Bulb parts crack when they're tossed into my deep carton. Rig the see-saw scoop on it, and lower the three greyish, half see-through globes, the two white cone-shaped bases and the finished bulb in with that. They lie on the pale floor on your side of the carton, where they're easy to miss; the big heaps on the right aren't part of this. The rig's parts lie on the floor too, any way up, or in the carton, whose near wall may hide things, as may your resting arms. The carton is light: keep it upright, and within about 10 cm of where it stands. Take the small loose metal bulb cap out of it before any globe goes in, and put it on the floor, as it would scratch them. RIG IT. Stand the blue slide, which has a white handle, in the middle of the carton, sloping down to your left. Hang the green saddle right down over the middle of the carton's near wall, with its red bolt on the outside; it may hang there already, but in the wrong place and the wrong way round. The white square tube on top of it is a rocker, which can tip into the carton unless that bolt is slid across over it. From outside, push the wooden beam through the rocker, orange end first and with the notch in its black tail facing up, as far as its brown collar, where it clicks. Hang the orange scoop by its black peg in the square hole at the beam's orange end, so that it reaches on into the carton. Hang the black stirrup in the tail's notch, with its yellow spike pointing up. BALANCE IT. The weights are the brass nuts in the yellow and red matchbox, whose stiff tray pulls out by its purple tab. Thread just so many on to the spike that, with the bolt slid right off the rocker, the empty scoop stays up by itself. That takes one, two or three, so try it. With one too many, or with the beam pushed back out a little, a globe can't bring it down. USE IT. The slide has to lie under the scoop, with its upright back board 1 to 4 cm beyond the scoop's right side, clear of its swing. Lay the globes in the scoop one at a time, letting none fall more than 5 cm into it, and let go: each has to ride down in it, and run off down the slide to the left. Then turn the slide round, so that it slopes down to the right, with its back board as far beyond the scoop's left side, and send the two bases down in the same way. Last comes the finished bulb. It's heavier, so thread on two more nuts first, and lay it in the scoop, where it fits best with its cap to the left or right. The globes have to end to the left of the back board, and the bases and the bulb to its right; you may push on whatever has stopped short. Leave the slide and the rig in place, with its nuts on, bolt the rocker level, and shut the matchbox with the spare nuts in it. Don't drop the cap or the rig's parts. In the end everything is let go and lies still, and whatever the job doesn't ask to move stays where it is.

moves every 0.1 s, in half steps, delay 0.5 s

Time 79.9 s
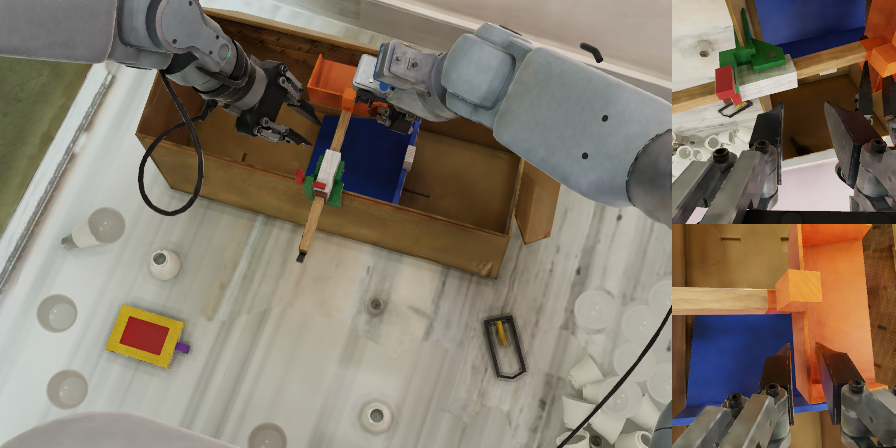C573 R518751367464588531527478594020e582628283 L499733348553585496537481591027e421594317

R516462486
R520452489
R515454488
R506472494e523490488
R502488499e513502494
R495498498
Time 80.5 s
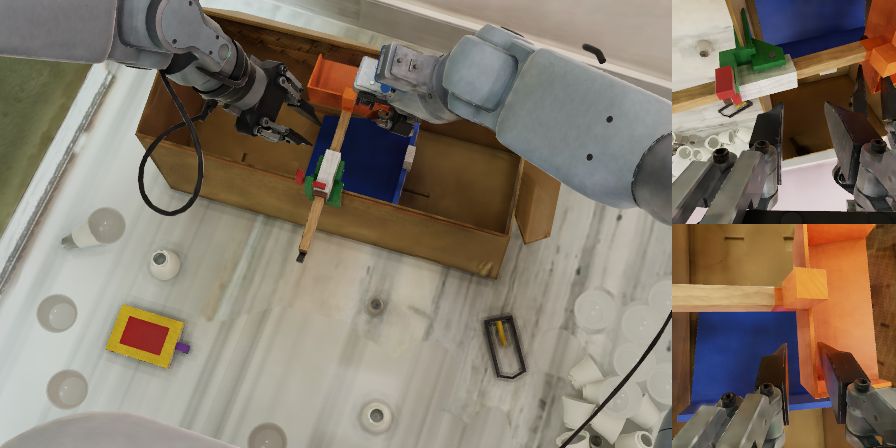C573 R520749365464588531527478594021e584626282 L499733348553585496537481591027e421594317

R497502497
hold
hold
hold
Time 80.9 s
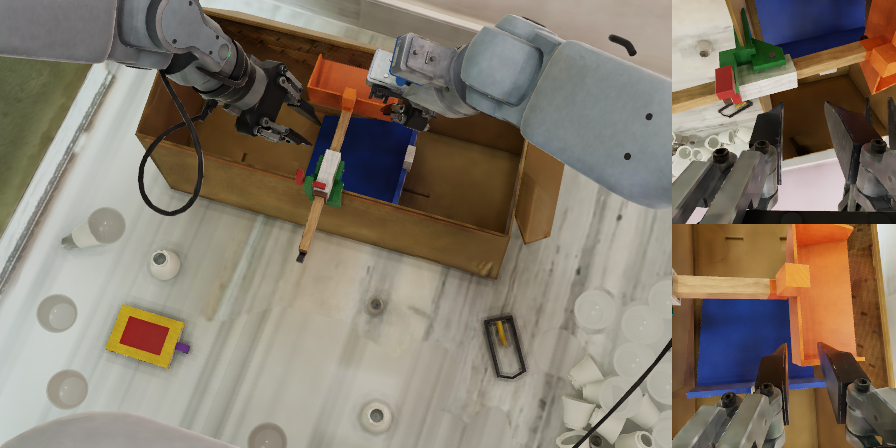C573 R522742364464588531527477594021e589622280 L499733348553585496537481591027e421594317

hold
R499492485503492497540
R498484471504484492540
R511480435507468485530
R522482406512454479512
R537500386512448475500
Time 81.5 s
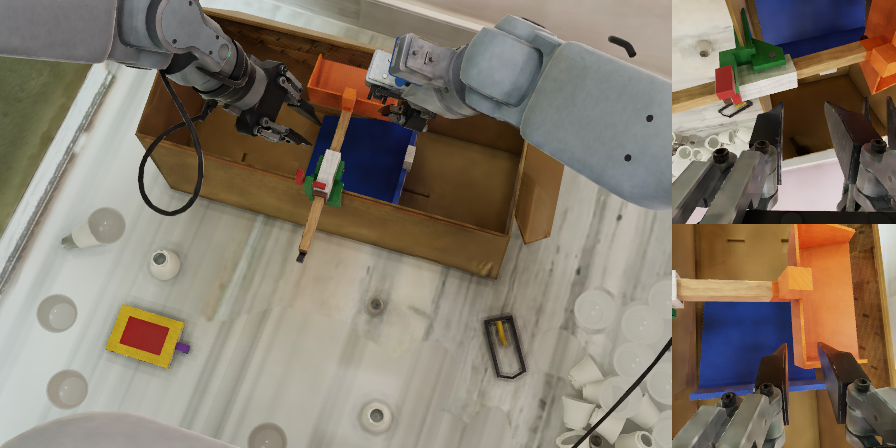C573 R521743364464588531527478594021e589621279 L499733348553585496537481591027e421594317

R540514383512446475500
R551528385511446475500
R558536391510446473500
R562546398510448473500
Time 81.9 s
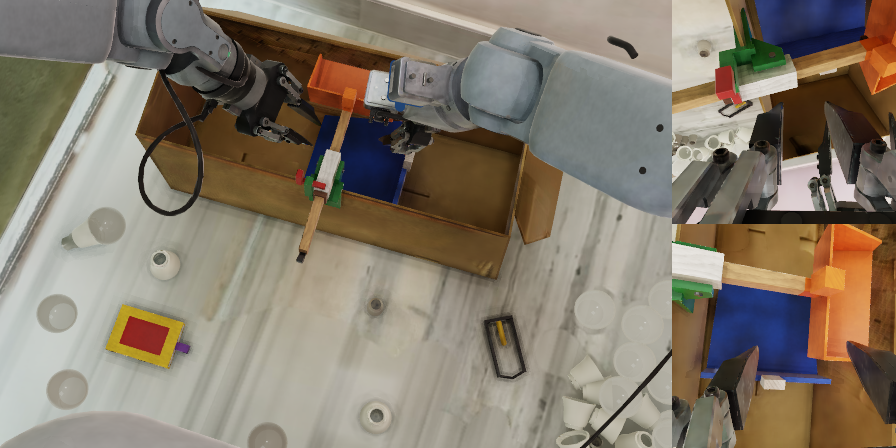C573 R524740352467590529504470595062e592614277 L499733348553585496537481591027e421594317

R563552400511448475500e506488494
R566558403511446475500e502500499
R568562409511448475500
R569568413512448473500
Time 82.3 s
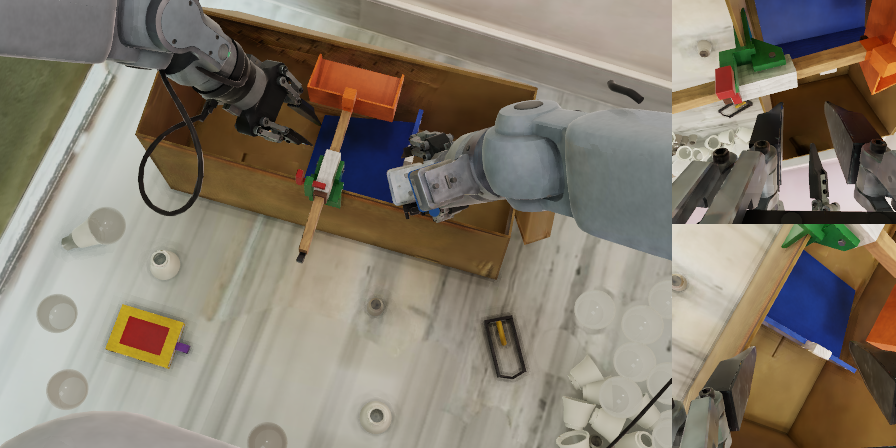C573 R533744331473593526460465585063e596604274 L499733348553585496537481591027e421594317

R569574413510448473500
R570578415510448473500
R573580422510448473500e489560517
R568588428508448474500e493576511
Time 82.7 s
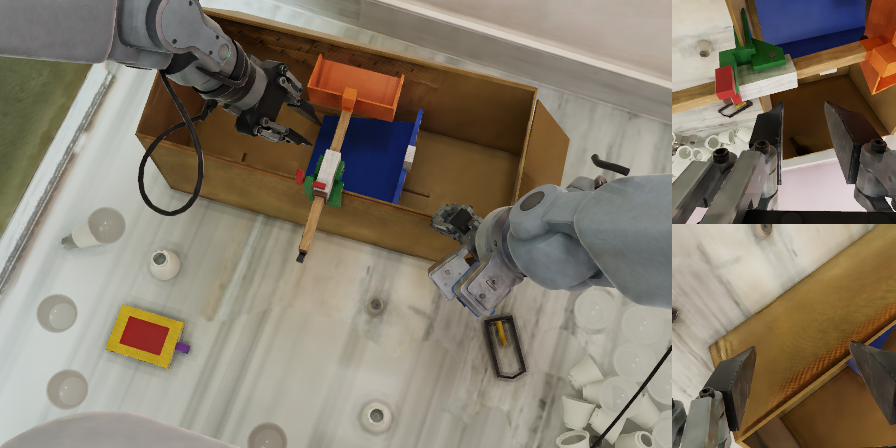C573 R546755314480594527425468558063e595603274 L499733348553585496537481591027e421594317

R568592441511452475500
R550584462509458478500
R536578475506464481500
R516554497504476488500e504556492
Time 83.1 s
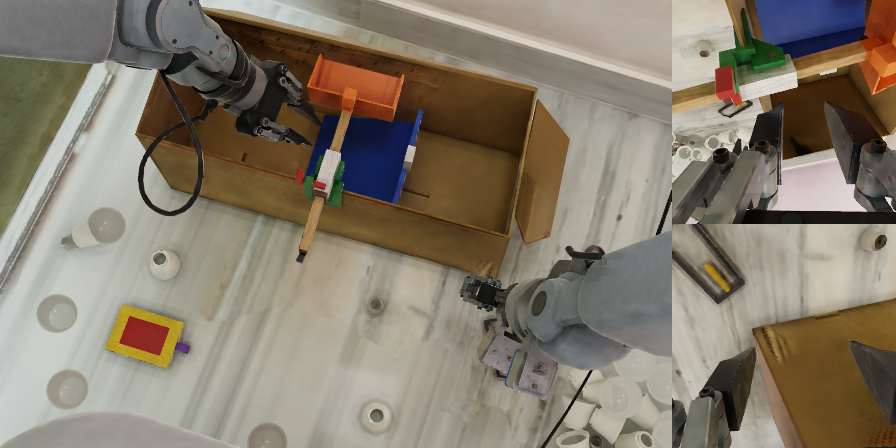C573 R559770299487595530404481520063e590611278 L499733348553585496537481591027e421594317

R511536501503486490500e525536481
R503514508503496497500
R496504501
hold
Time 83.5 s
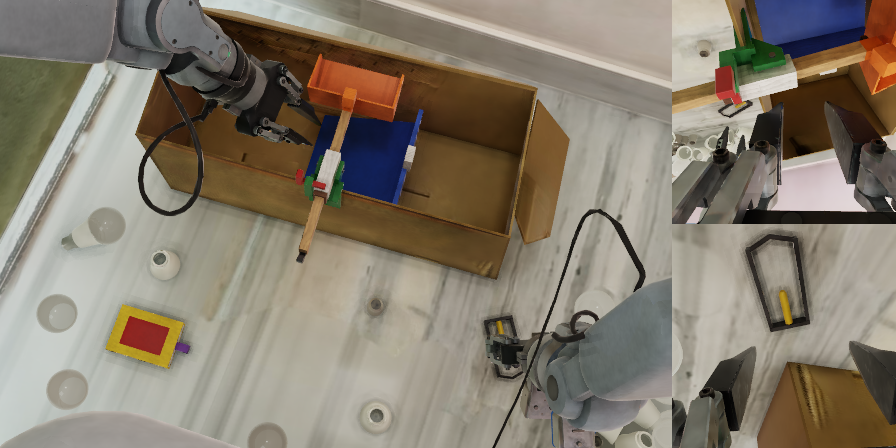C573 R569786292492594534401496488063e587625281 L499733348553585496537481591027e421594317

hold
R498516507
R496532514498500501500
R493544517e519540481
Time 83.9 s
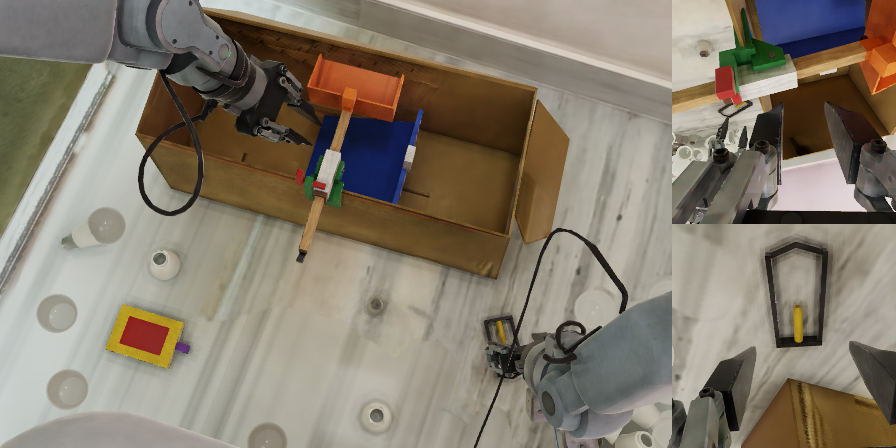C573 R570791292494594535402500482063e587632280 L499733348553585496537481591027e421594317

R495546521e523544475
R498542518
R496538518
R497522510
R499508503e509508490
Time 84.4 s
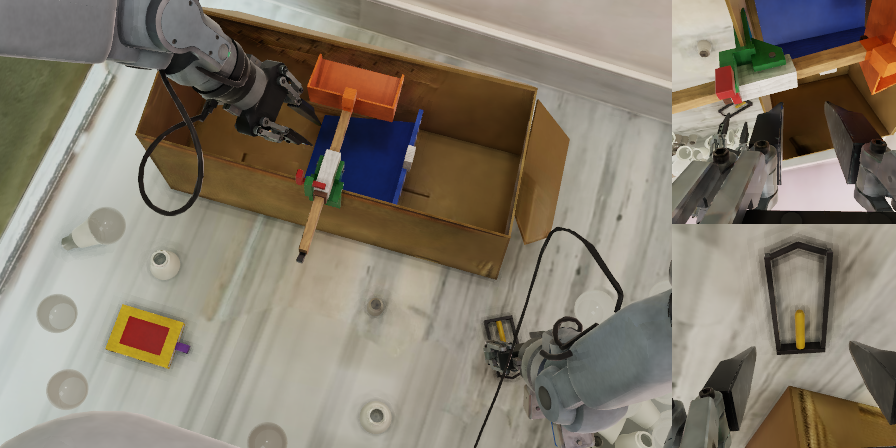C573 R569796294493594533402500481063e587636279 L499733348553585496537481591027e421594317

Re512502492
hold
hold
hold
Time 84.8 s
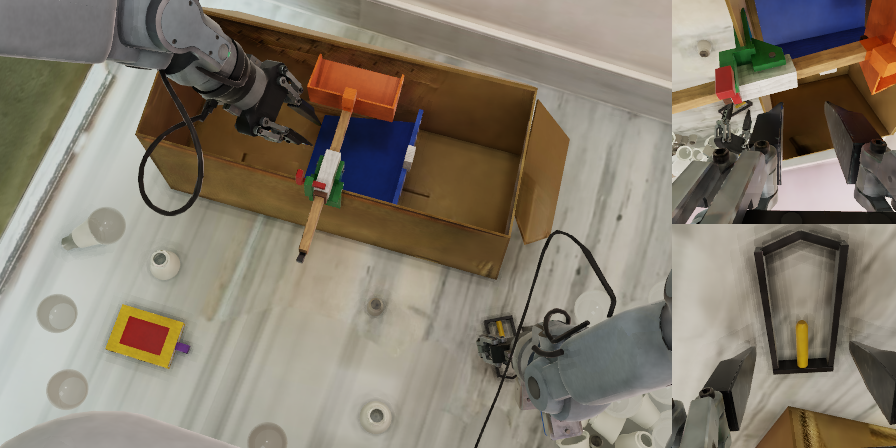C573 R569803297494594534402500482063e589642276 L499733348553585496537481591027e421594317

R500500500500498500466
R500500500500498500466
R502500499499500498476
R502500499498500501487
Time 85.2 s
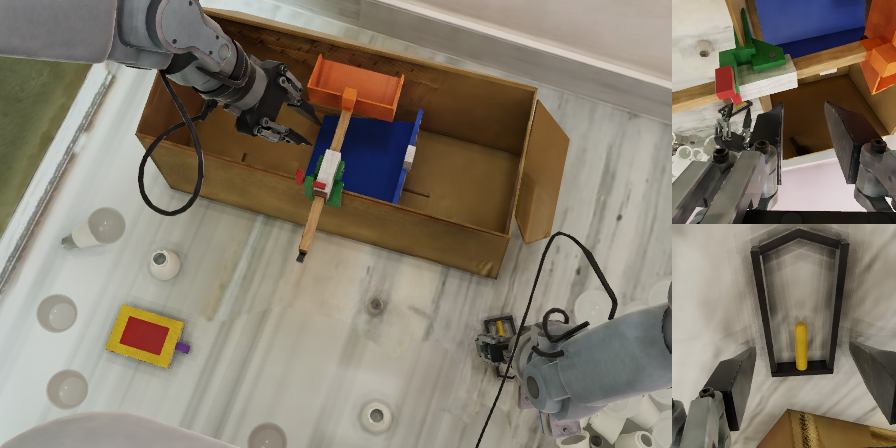C573 R569803297493594534402500482063e590643275 L499733348553585496537481591027e421594317

R500500500498500501487
R500500500500500500487
hold
hold
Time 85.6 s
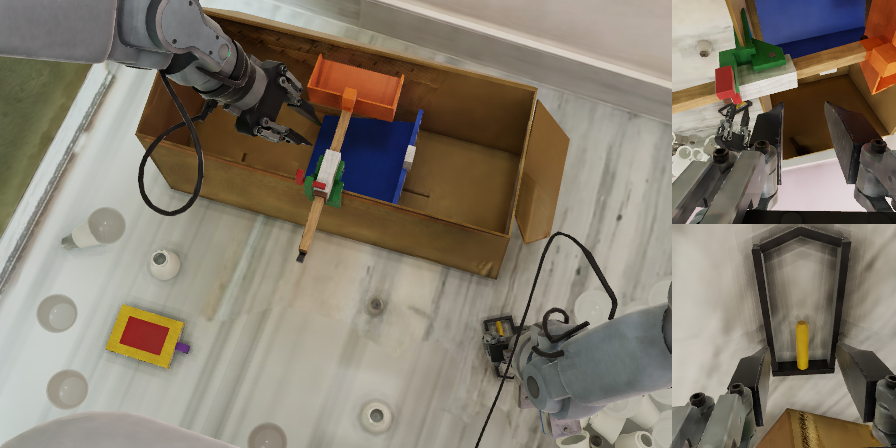C573 R569803297493594534402500481043e590643275 L499733348553585496537481591027e421594317

hold
hold
R500478500 L500490487504506501500
R500456500 L500478477508512499500
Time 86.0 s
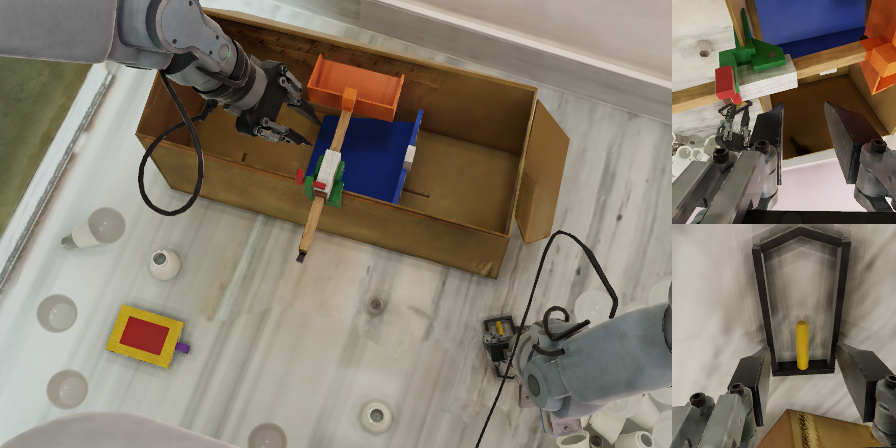C573 R569803297493594533402500481043e590641275 L499733348553585496537481591027e420592316

R490424508487516506490 L501452449516524499500
R477406508473532514490e544400491 L501434428525534500500
R450394528470538519490e538402487 L505422410527540499500
R437396532471542521490 L503422404528542501500
R430400535470542519490 L505424403530542500500e496414444
R433404534469542519490 L509426404529540498500e504416444
R430406537470540519490 L513452415522534501500
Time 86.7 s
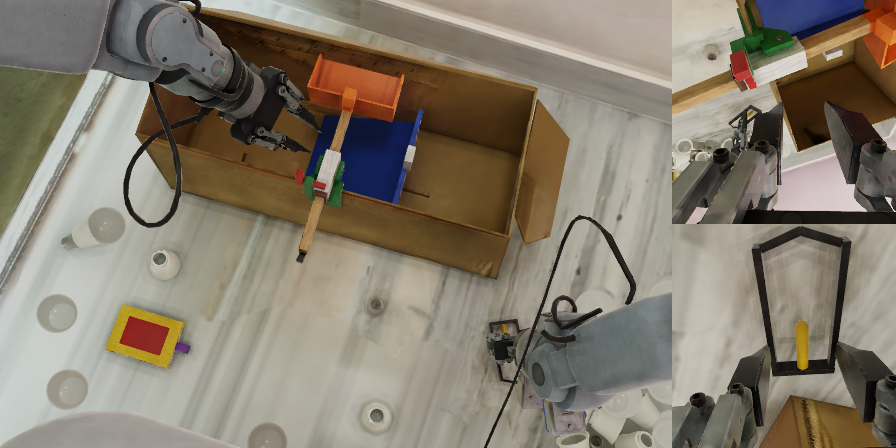C573 R567791295493597523400495493043e594631275 L500725341553585499551469580027e418585312

R435410539470542517490 L518474428518530502500
R431412539470540519490 L519494456513520500500
R431412539470540519490 L517506475508512499500e544486504
R432412536470542517490 L507508489503506501500e546486503
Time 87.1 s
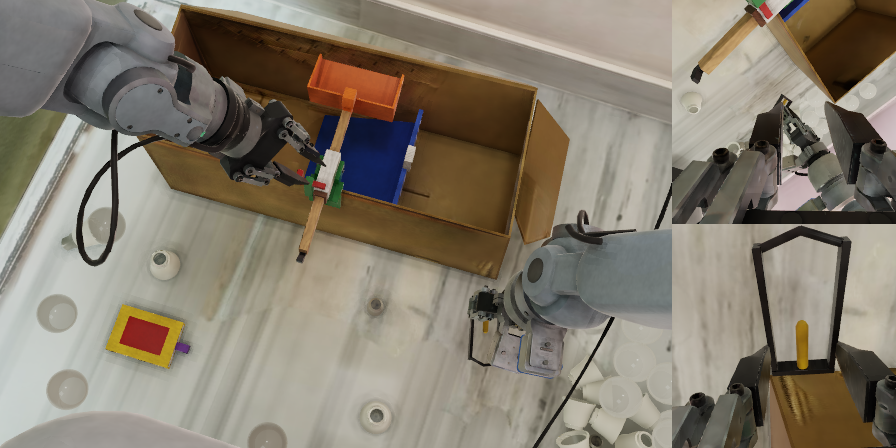C573 R554772297483599501405484528043e598617274 L501709323553585502572454552027e417570303

R432414536470542517490 L497506492
R434416535470540517490
R435418533470540517490
R445432530475534513490 Le530486496
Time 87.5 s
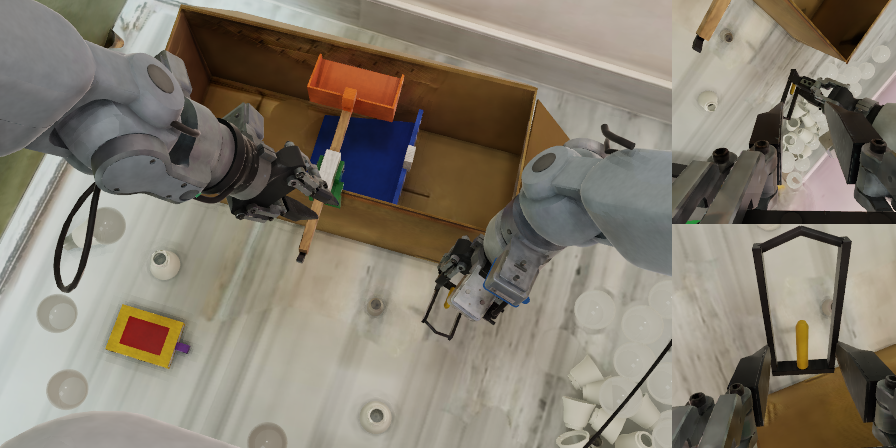C573 R540755301468593484422484560043e597611274 L505706314553584503578449536027e420563299

R456444526479528512490e509510495 Le536484494
R470462519486518507490e511510494
R481476513493512504490
R489488506497506503490
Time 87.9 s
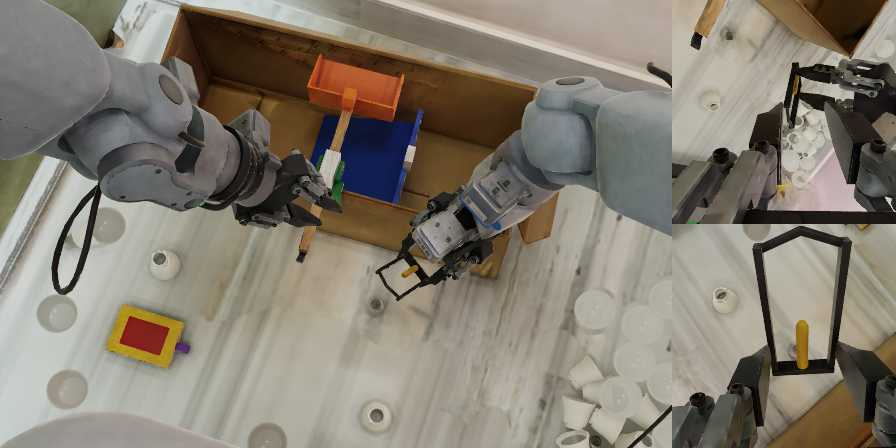C573 R525737306450583474446494584043e596609274 L505707313552585502579450535027e425562300

R496496501 Le520492497
Le520492497
hold
R499498504
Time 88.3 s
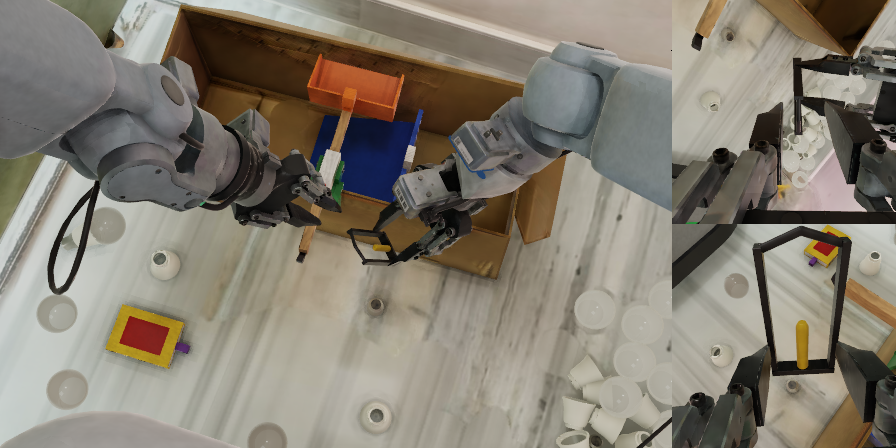C573 R518729310442577473459502591043e597610274 L504707313552585502579450535027e428560299

R499498504
hold
hold
hold
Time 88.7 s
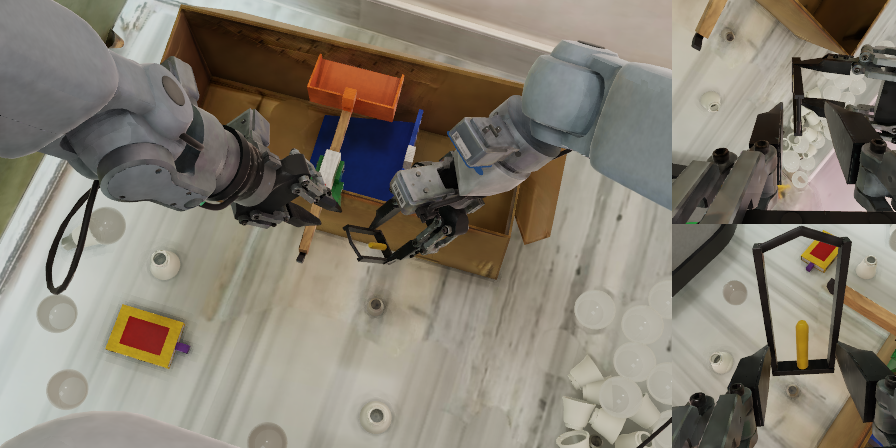C573 R518729309441576473460502592043e597610274 L504707313552585502580450535027e430560299

hold
hold
L510516499501500497500
L519532500
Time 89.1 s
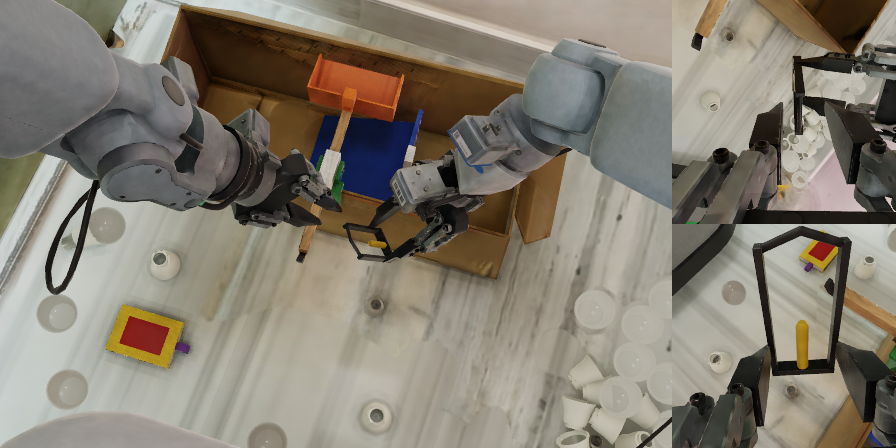C573 R518728310441576473460502592043e597610274 L505707313552585502579450535027e431561300

L523544494
L528544497e548534534
L527542497e546532531
L523540499
L514524497
L506508498
hold
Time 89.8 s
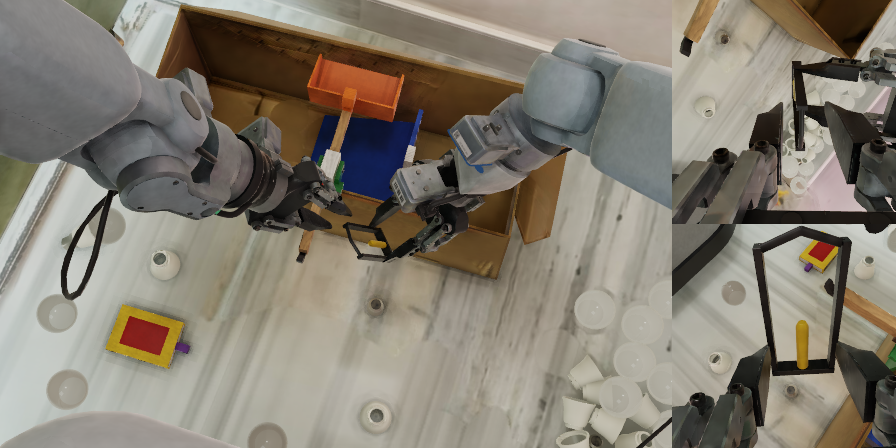C573 R518728310441576473460502592043e597610274 L509714314553584503579449535027e435565304

hold
hold
hold
hold
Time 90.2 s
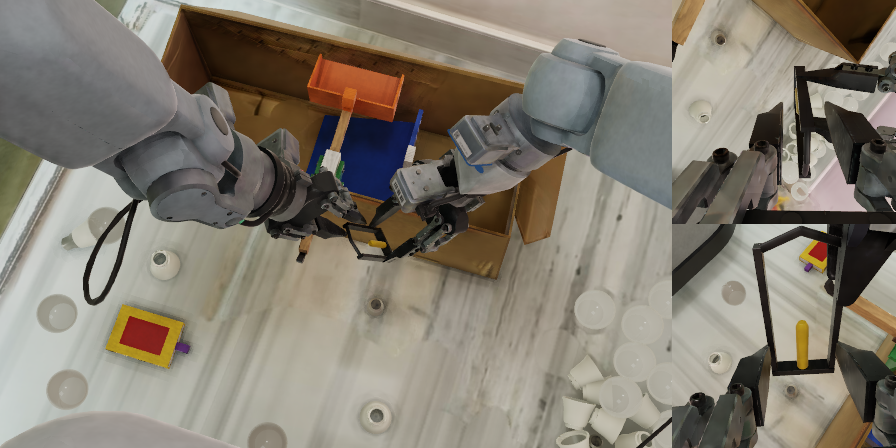C573 R518728310441576473460502592043e597610274 L512719314553585503579449535027e440569308

hold
L501500497500498500472
L501500497500498500472
L501500496500500500482
L500500500499500498493
L500500500499500498493
L500500500500500500493
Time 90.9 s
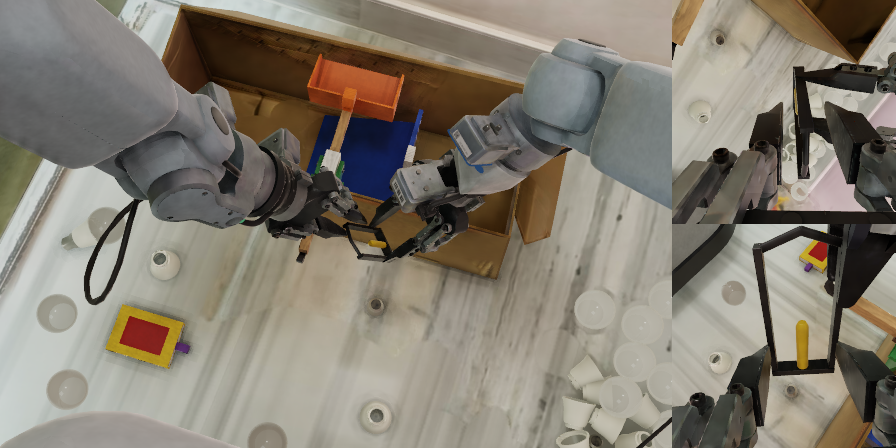C573 R518728310441576473460502592043e597610274 L512719314553585503579449535018e440570308

hold
hold
hold
hold
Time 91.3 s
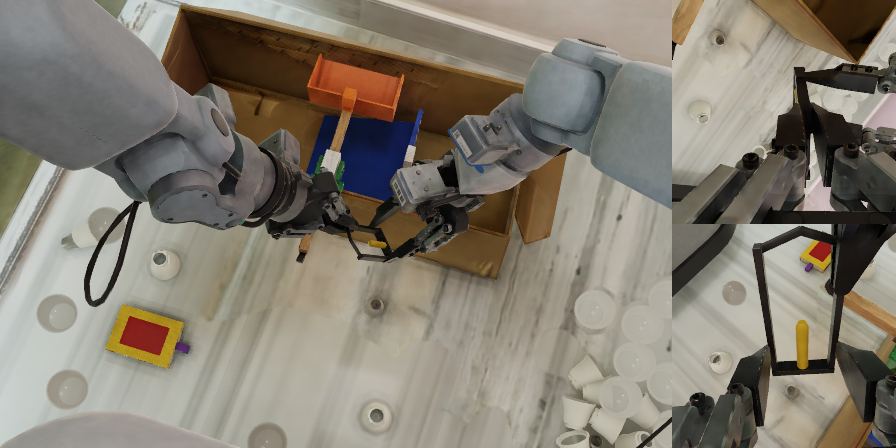C573 R518728310441576473460502592043e597610274 L512719313554584503579449535008e440570308

R500500500500500500521
R500500500500500500521
R512484504500500500517
R522470509500500500505
R534456518
R536450519
R534456518
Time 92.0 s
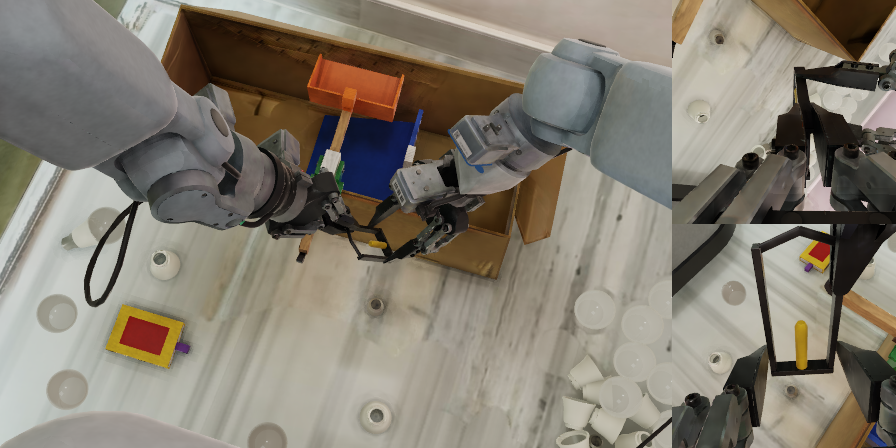C573 R518728310441576473460502592059e597610273 L512719313554584503579449535008e440570308

R527466516
R513482508
R506492504
hold
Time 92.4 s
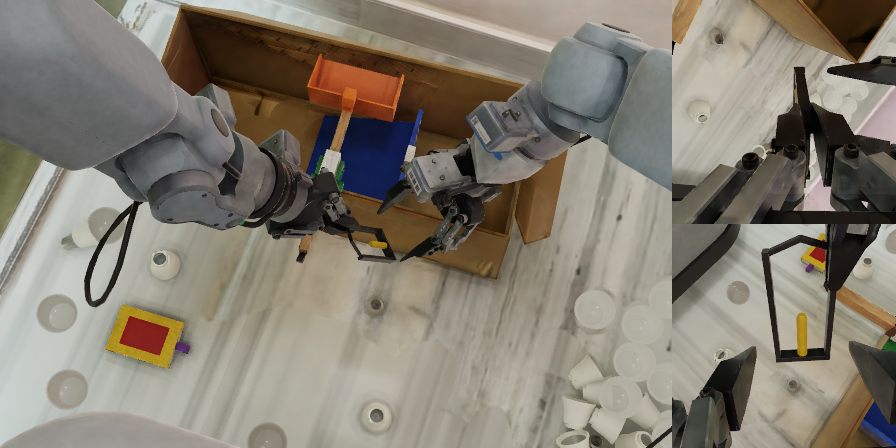C573 R523721312441576472460502592063e599607271 L512719313554584503579449535008e440570308

hold
L495502487497494503493
L493504475496486506493
L483512445487474511493
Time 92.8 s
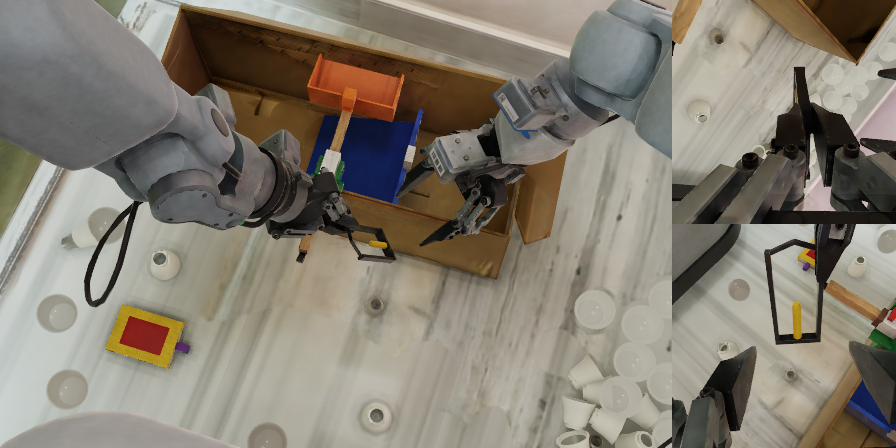C573 R526717314441576473460502592063e601604270 L512719313554584503579449535008e440570308

L470520424480464515493
L457536424479460518493e481530519
L447548432477460519492e478546529
L443560456474458517492
L440568480477456519492
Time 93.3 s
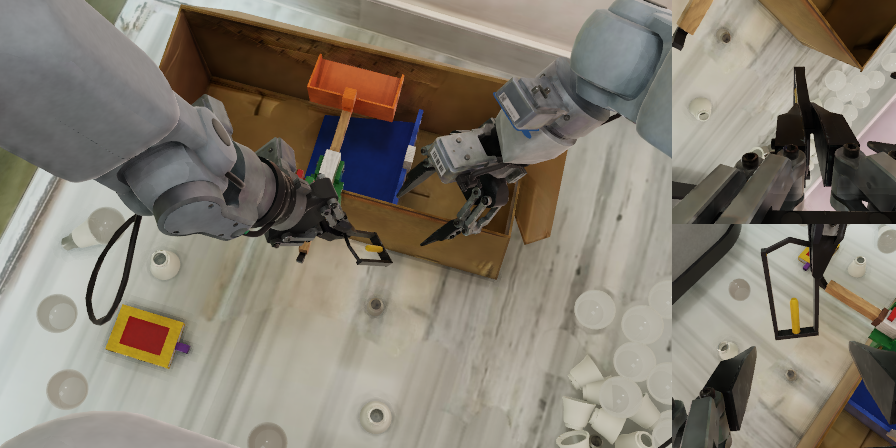C573 R527717314441576473460502592063e601604270 L509721310549587506576455547008e440571309

L445572513479456518492
L453570529479456518492
L471558546484462516492
L491546548487470513492
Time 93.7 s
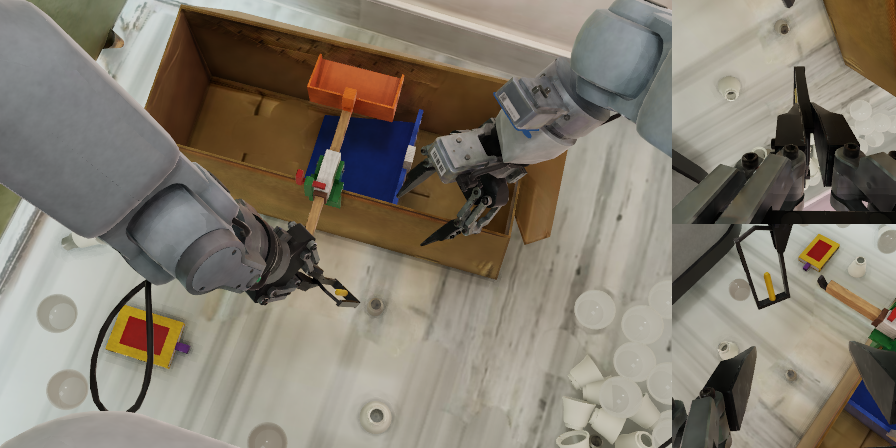C573 R527717314441576473460502592063e601604270 L498730297534594504562475574008e438577312

L503528539492480507492
L506518530497488503492
L505508513498494501492
L503504503e511500501
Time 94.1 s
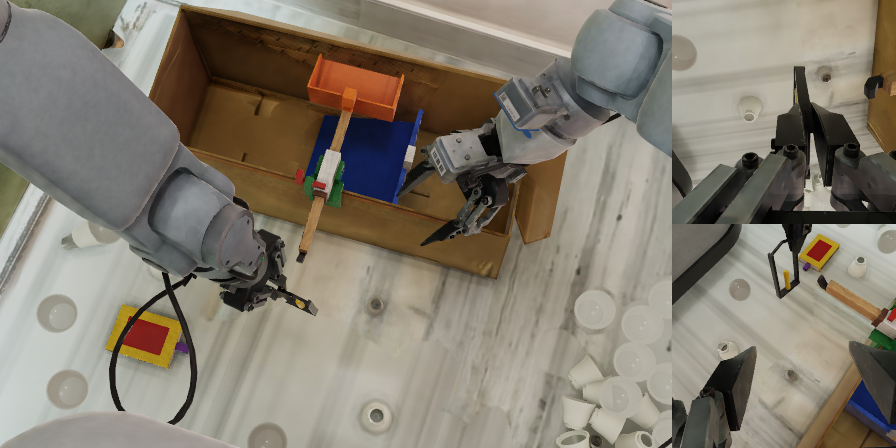C573 R527717314441576473460502592063e601604270 L488743301520598498538494592008e437586317

Le510498499
hold
L499500504
L499500504
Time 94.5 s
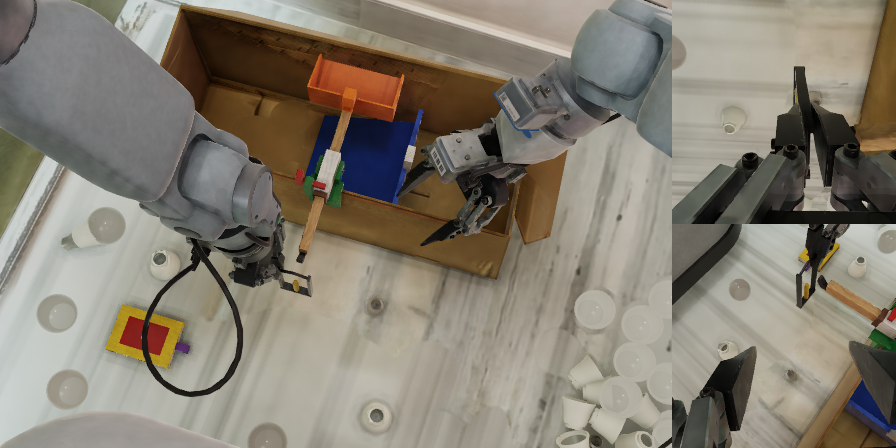C573 R527717314441576473460502592063e601604270 L488747307517598496528500596008e438590318

hold
hold
hold
hold
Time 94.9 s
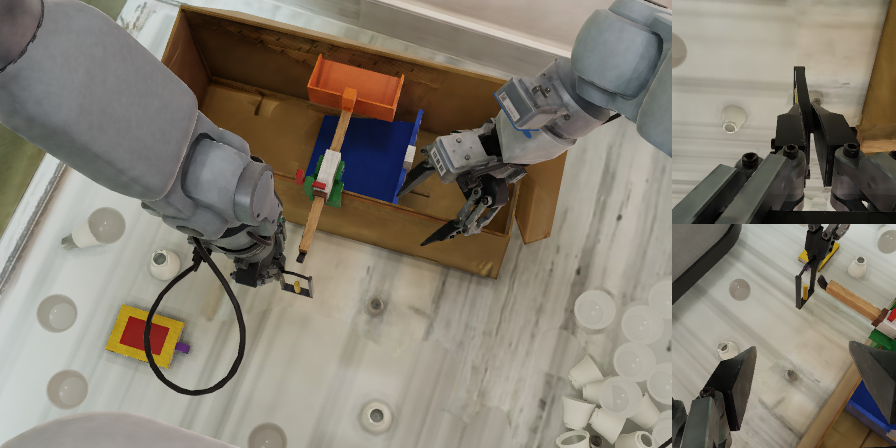C573 R527717314441576473460502592063e601604270 L488747306517598495528500596008e439590319

L503502509
L507502519
L508504525
L510504524
L510508522
L509510520501502502492
L506518511
L505524502
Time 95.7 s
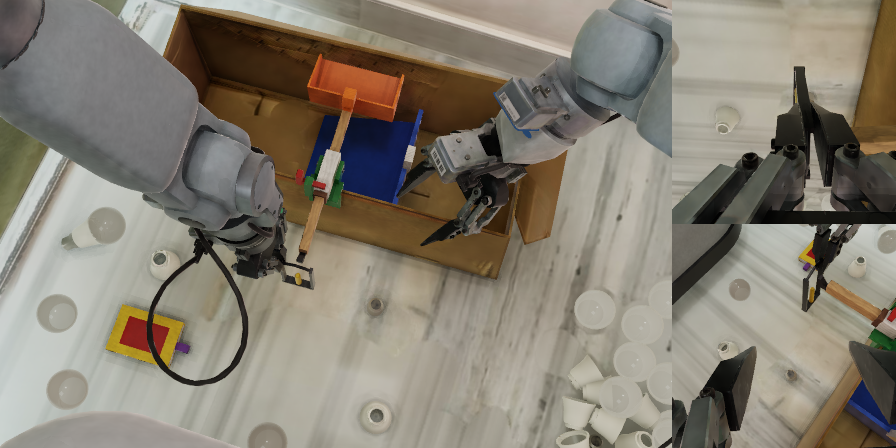C573 R527717314441576473460502592063e601604270 L489748310517598496527500596008e439591319

L501518496
L503508497
L504502499
Le494506502
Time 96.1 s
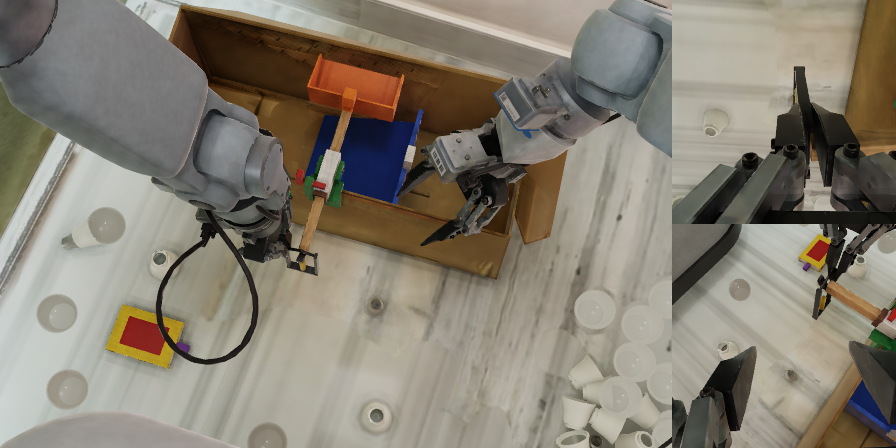C573 R527717314441576473460502592063e601604270 L490750315516599496528499596008e441592319

hold
hold
hold
hold
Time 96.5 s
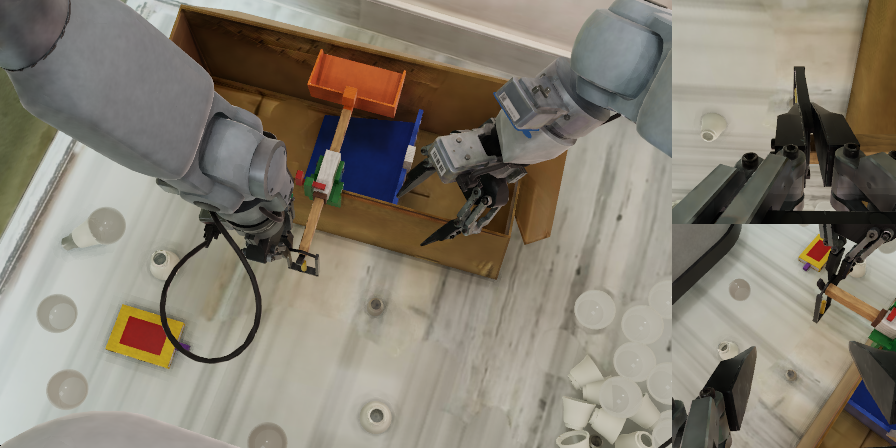C573 R527717314441576473460502592063e601604270 L490752314516599496528500596008e442594320

L499500498500500500520
L499500498500500500520
L499500498500500500517
L499500498500500500505
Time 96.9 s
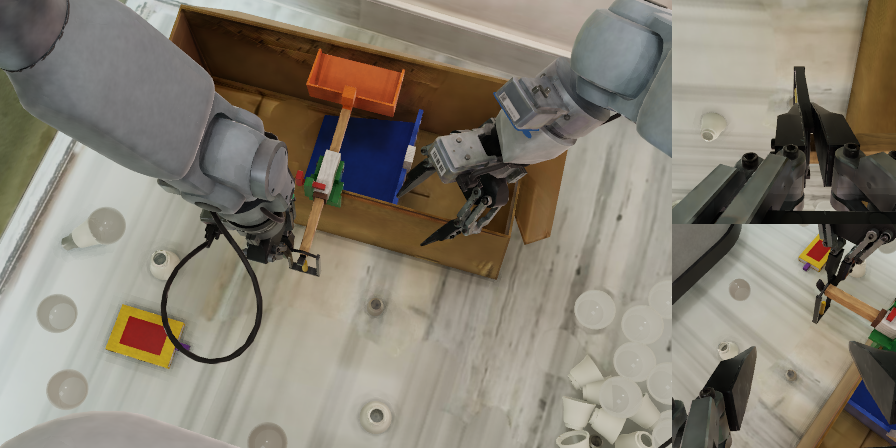C573 R527717314441576473460502592063e601604270 L490752314516599496528499596008e441594320

hold
hold
hold
L496476501
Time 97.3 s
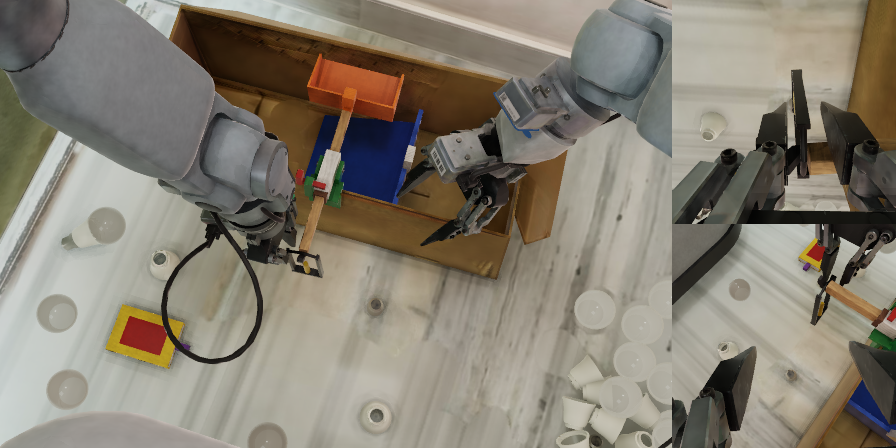C573 R527717314441576473460502592063e601604270 L491752314516599496528499596026e441594320

L492450503
L491442505
L491448503
L492470503
L497488503
hold
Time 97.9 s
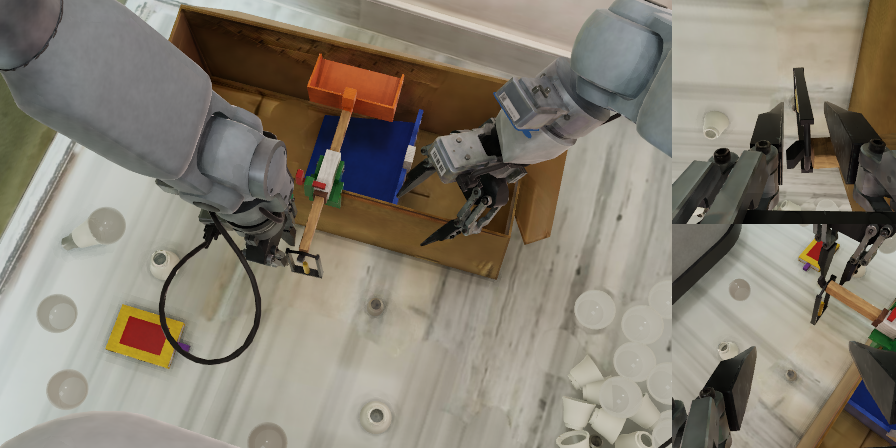C573 R527717314441576473460502592063e601604270 L490747314516599496528500596027e439591319

hold
hold
hold
hold
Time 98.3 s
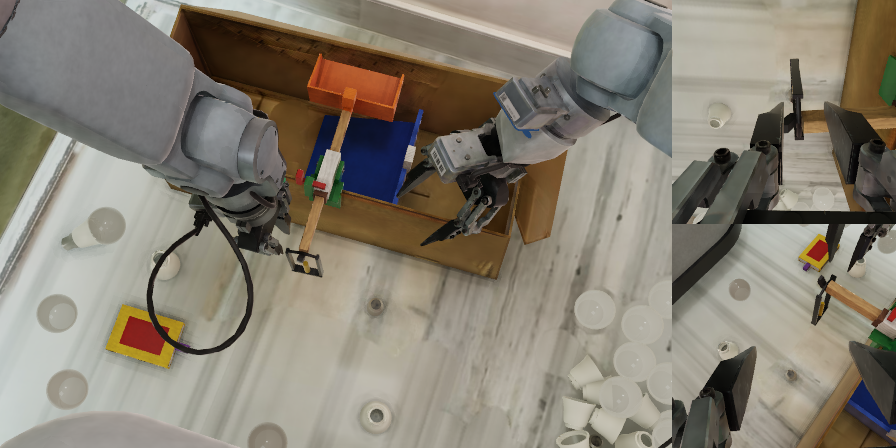C573 R527717314441576473460502592063e601604270 L489741315517599496528499596027e436585316

hold
R489512493500502500468 L485510494501500502540
R480524484501506502468 L473520490501500504540
R457556466499514504478 L440544478503500509540
R439582451498520505494 L412560471502500512535
R425596437496520506500 L393570459501500515524
R423598436498520505500 L391572461503500516512e510548516
R422598438498522505500 L393574459501500516500e517556518
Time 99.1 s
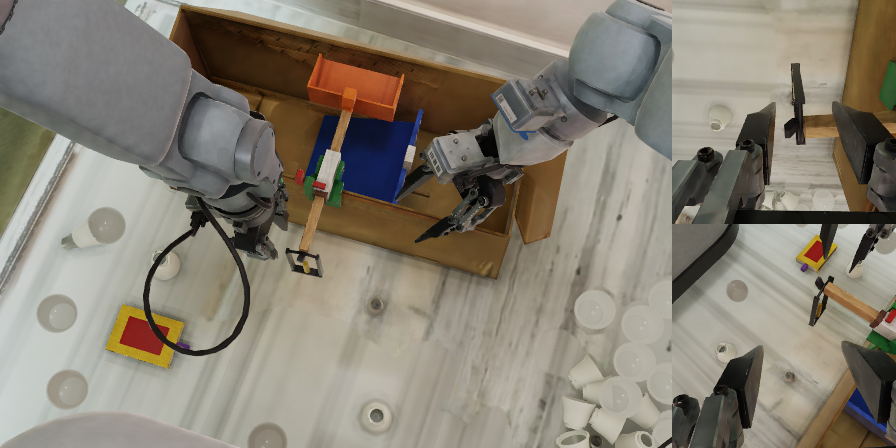C573 R524718313440576475462500592037e601606270 L486742314515599497528499596056e436586317

R419598437496520506500 L393574461501502516500
R418598439496520506500e472582518 L393576465503502516500
R417598444496522506500 L393578465503500516500
R418600446498522505500 L397582466501500516500
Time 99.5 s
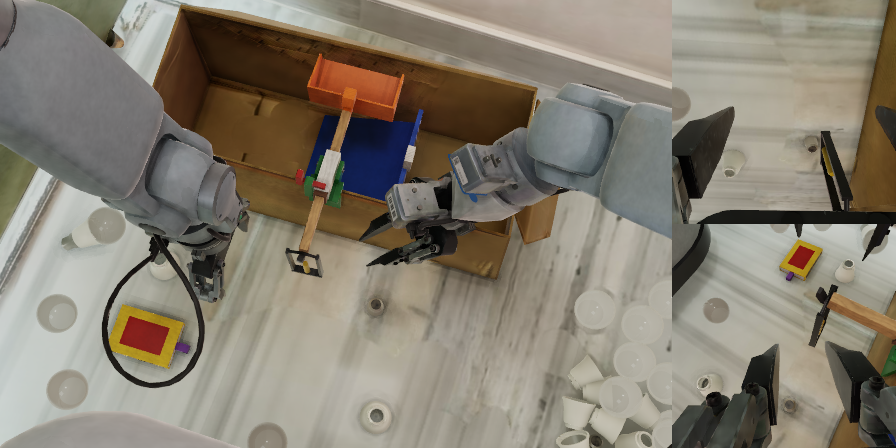C573 R510736306434574486478498598032e601615270 L467755309506600500528498596091e435594319

R417600448498522507500 L403586470503500516500
R412600454498522507500 L426580481505500513500
R413600462498524505500 L444574485502500512500
R412596471498522505500 L471554495502500506500
